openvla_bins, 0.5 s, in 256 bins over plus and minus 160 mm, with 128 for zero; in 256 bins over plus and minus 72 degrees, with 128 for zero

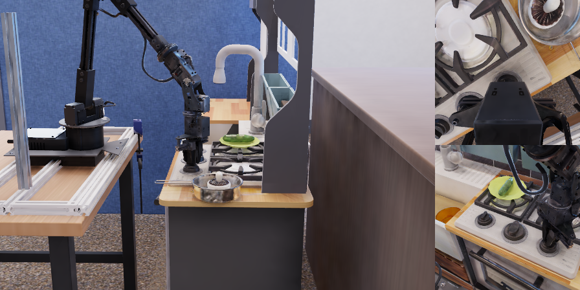R -53 27 1105, 0 97 26, -58 21 -78, 8. Camera 342, 0 -97 -26

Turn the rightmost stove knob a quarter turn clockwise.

128 128 128 127 211 151 0
